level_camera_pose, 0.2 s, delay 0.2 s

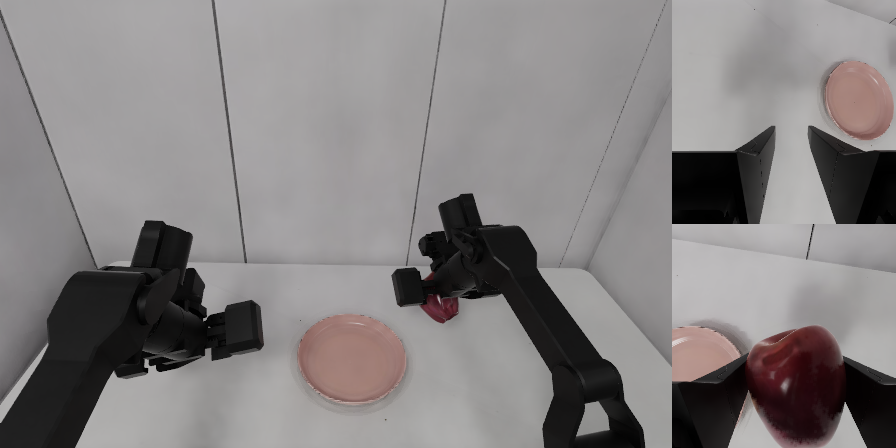R 197 504 554, -11 83 54, 98 1 19, 63. L -165 461 380, 15 85 50, 97 -23 9, 30. Camera 617, 2 54 84, 100 -3 0
R549626388489583554598501519063 L459615345515585550597477509030

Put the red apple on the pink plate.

R540628386485583553597501526022
